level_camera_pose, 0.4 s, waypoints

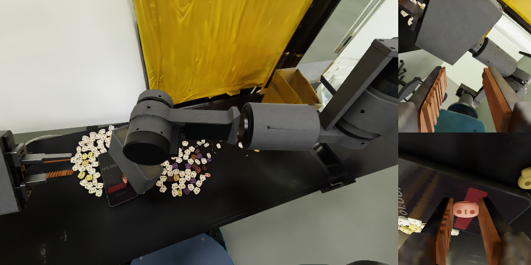R -140 518 152, -33 93 -13, 65 13 -75, 18. L -211 353 124, 93 24 27, 1 -77 64, 27. Base. Head -16 60. Camera 548, 9 86 51, 99 -10 0
R465629288467593487565513425018 L447588281593524527501423564027 B500500500 E500500

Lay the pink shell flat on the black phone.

R464630288466593487566513426031 L447588281593524527501423564028 E501500
